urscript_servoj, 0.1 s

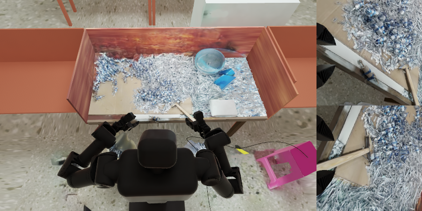R joints 15 -31 -14 -150 -34 74 6, 411 -248 81, 75 26 -61, 39 -92 8, 52. L joints -2 51 -14 -147 19 65 -23, 407 142 72, 55 -49 -68, -80 -54 -27, 35. Camera -160 10 1251, 50 -2 -87, -3 -100 1
servoj([0.2699, -0.5369, -0.2458, -2.6140, -0.5864, 1.2932, 0.1023]) # right
rq_move(116) # right
servoj([-0.0279, 0.8845, -0.2424, -2.5584, 0.3237, 1.1373, -0.4051]) # left
rq_move(161) # left

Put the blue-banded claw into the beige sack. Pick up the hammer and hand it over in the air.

servoj([0.1399, -0.6019, -0.2252, -2.5587, -0.6903, 1.4016, 0.0963]) # right
rq_move(119) # right
servoj([-0.3027, 0.9396, -0.4670, -2.4862, 0.2910, 1.1581, -0.5391]) # left
rq_move(163) # left
